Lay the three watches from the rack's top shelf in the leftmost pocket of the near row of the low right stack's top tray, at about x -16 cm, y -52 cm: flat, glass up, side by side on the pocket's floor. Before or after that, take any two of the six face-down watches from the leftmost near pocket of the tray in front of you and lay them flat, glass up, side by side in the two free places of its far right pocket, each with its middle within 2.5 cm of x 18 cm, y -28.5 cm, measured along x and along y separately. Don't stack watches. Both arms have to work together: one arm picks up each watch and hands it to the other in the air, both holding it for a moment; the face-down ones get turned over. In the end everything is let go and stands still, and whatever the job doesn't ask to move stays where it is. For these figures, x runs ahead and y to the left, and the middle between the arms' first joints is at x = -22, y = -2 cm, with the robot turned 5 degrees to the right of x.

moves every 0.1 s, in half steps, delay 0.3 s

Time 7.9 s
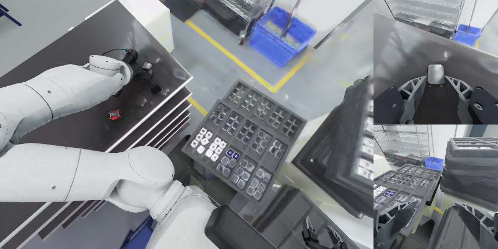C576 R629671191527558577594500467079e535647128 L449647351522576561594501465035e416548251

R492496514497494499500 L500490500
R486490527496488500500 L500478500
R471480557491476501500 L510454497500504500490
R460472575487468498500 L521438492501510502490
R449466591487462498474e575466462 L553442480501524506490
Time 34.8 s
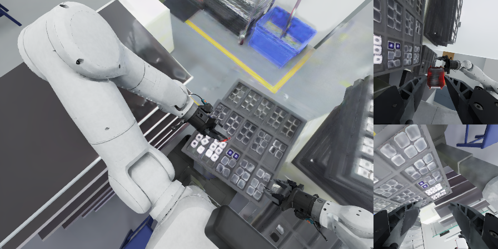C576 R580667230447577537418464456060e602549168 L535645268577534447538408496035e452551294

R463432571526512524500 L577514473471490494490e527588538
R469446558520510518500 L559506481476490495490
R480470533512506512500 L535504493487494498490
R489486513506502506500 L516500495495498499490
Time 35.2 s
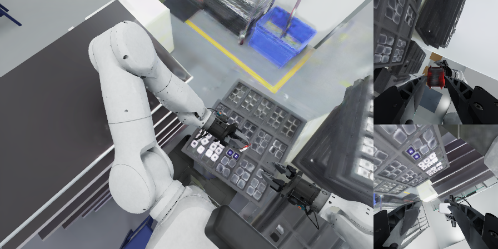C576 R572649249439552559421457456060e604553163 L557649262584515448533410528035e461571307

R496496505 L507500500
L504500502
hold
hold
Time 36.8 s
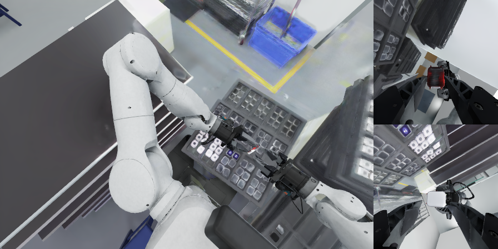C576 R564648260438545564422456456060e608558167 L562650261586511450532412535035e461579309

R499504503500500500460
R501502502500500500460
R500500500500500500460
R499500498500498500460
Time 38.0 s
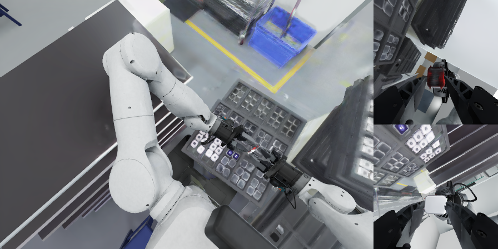C576 R562650262438545564422455456043e609559171 L562650261586511450532412535035e461579309

R502498496 L493498504500500500515
R510496497 L486498508e466510497
R523498484497498495490 L469494514503508501500e448502491
R535500472495496491490 L459488517505514501500
R545526466490492476490 L462490518515526505500
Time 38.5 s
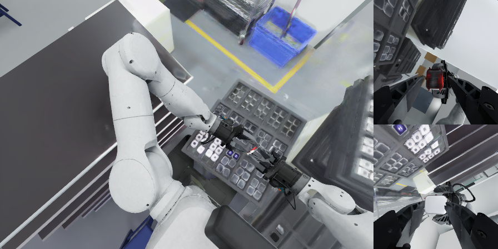C576 R561650261437545564423455456043e609559171 L561650261586511450532412535051e460579309

R547554461483488464490 L467490510519538509500
R542576454476482456490 L471492510525544506500
R538588450474478453490 L472498507528548504500
R534592443474476453490 L472506507529548502500
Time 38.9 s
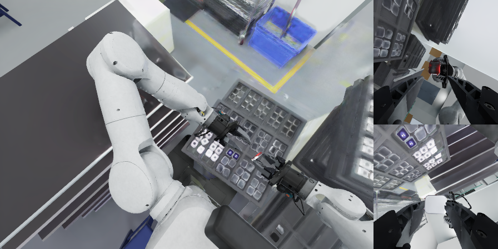C576 R568655253441559555420463453043e605554172 L553648263574519436541411521051e454576307

R529592434472474454490 L470510508527548498500
R524586423474474455490 L467516508526544496500
R523582417475472457490 L466522506526542494500e529494502
R522578408475472461490 L465528507526540489500e529492502
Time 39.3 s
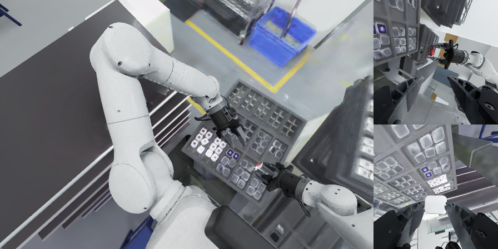C576 R575674242459585533419482444043e601549184 L545649264548534419544411488051e459571307

R519576403476470463490 L461534509526538489500
R519572396477470465490 L461538509526536489500
R516568390476468468490 L462542506527536486500e523486496
R516562386478468471490 L458548508530536484500e524478493
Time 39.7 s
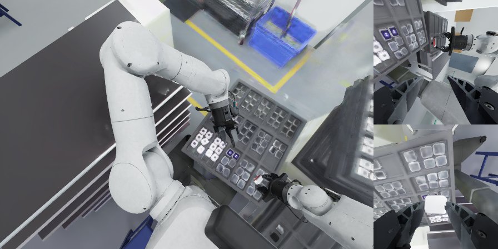C576 R581689224483598512429496430043e597550199 L537655265525548416530414459051e464570307

R516560381479466473490 L450556509531536486500
R518556378480464474490 L454562509533536485500
R517554376481462479490 L454566509535534484500
R520550377483458482490 L455568506535534484500
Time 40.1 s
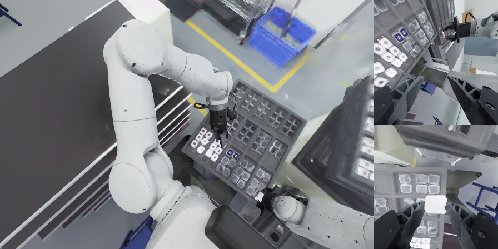C576 R586702203506600497447500415043e597561212 L529665267510564424507423436051e466568306

R523548377484456484490 L456572505535532484500
R528548379486454488490 L460574503536530486500
R529548380487452489490 L461576500537530488500
R535544386489448490490e502646487 L467576496536530490500
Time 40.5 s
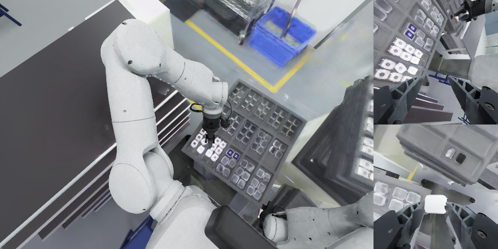C576 R590711184521597492471498404043e599579220 L521678270503580440483441421051e465568306

R534544389491446493490e497644472 L471576494534530494500
R540542395494444494490 L477576493534530498500
R543542400495442496490 L481576491535530500500
R545540408499442498490e485616432 L491572485534534503500
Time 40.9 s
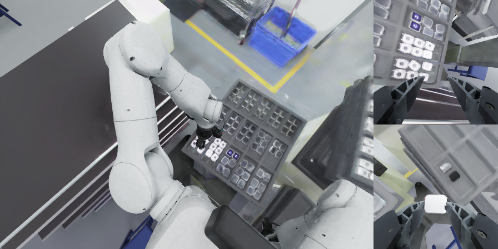C576 R599721161533594498513494401043e600608218 L515696272501594467458471414051e470571307

R546538417502442499490e481604425 L497572483532534507500
R535532430500450500490 L503558482524528509500
R528524446500462500490 L505546485518522508500
R516512472501480502490 L507524491511512503500
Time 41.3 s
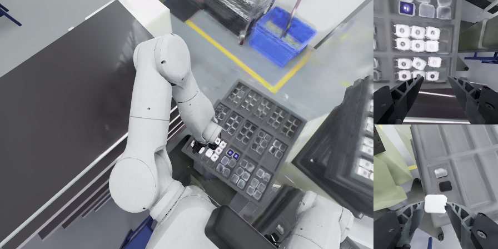C576 R608729146532594514553494415043e599629207 L513711271496600494440492420051e484579308

R506504487 L501508495e526500489
Le517490493
L500500507
L498500504
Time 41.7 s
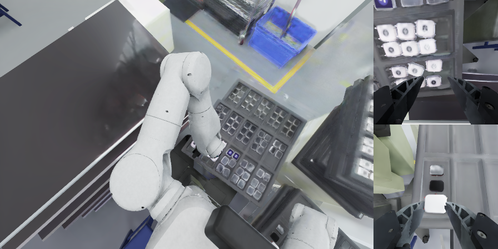C576 R611732139529594519566495425043e598637199 L514717269492600502433496426051e495587306

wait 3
R501510497 L505506497
R500522496 L511514491
R499538494 L519526484e544516481
R499550494 L520536483498498501500e556520474
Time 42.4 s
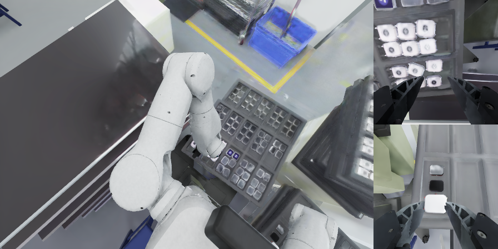C576 R611732139529594519566495425043e598638198 L514717269492600503433497426051e497586305

R496546498e465538495 L512538493
R496538500e465534500 L503538498
R493524500 L501530497e533514481
R497510499 L501522497e539504475
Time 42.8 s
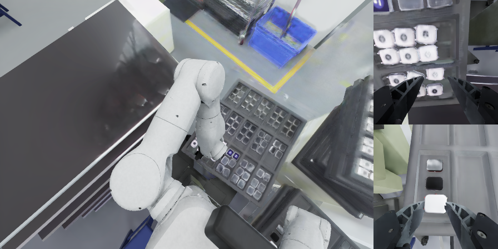C576 R612740138530593519565494424043e595642196 L518723267492600503433496425051e505589302

L499510503
L499504503
hold
hold
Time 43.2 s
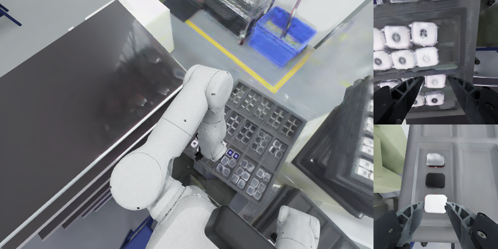C576 R611743137529594519566495425043e591646195 L518727266491600502433496425051e510592299

hold
L497500499
L495500503
L491500505e520488486
L492500507e524484481
L495498508
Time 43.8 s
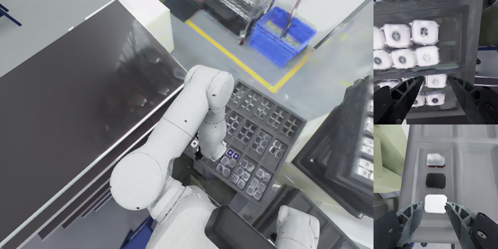C576 R611743137529594519566495425043e591646195 L517728267491600502434496425051e511591298

L498498504
hold
hold
hold
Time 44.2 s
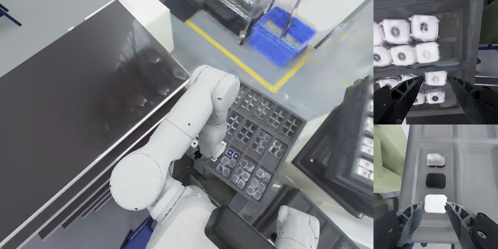C576 R611743137529594519566495425043e591646195 L517728268492600502434496425051e513590296

R500500500500500500514 L499500498500500500460
R500500500500500500508 L499500498500500500460
R500500500500500500506 L500500500500500500460
L500500500500500500460
L500500500502500499460
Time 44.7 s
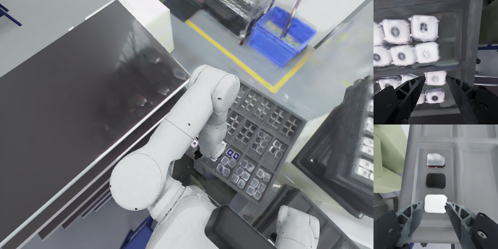C576 R611743137529594519566495425051e591646195 L516727268491600502434496425043e513589296

hold
R500490500 L499490498
R500480500 L500478500
R503454505499506498500 L505452501497498499490
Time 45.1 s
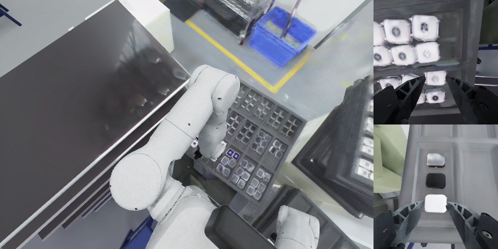C576 R611743137529594519566495425051e591645196 L516727268492600503434497425043e513589296

R505434509499510498500 L510432501494496497490e486426496
R505436525502526499500 L522424506486490492490e464416505
R505446536503542498500e515450556 L528422509479484489490
R500460558506554499510e510438568 L539426514474478483490
